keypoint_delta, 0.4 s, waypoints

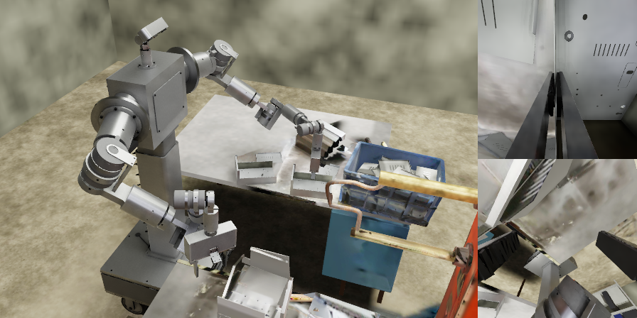R -95 1155 1041, -4 100 2, -89 -3 -46, 96. L 378 1365 1841, 0 100 0, -18 0 -98, 2. Camera 1404, 0 56 83, 100 0 0

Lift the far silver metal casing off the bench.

L446435375481498495487501483
